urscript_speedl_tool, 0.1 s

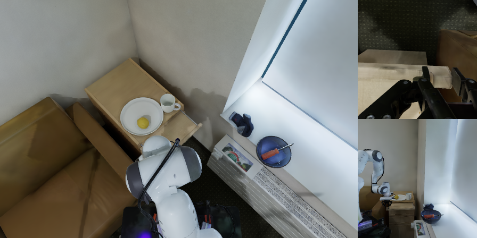R -87 1305 350, 0 100 3, -71 2 -70, 37. Camera 1290, 2 90 44, 100 -2 0

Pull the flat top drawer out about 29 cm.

speedl(in_tool([0.122, 0.001, 0.002, 0.00, 0.00, 0.00]), a=5)
rq_move(255)
